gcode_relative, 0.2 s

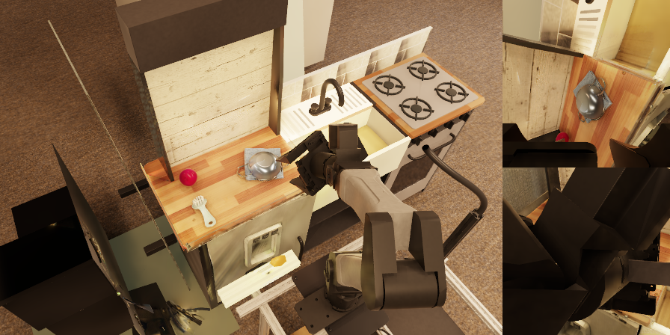R 290 -44 99, 78 1 -63, -61 -25 -75, 65. Camera -165 321 860, 53 -31 -79, -50 -86 0

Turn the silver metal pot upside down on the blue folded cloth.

M2
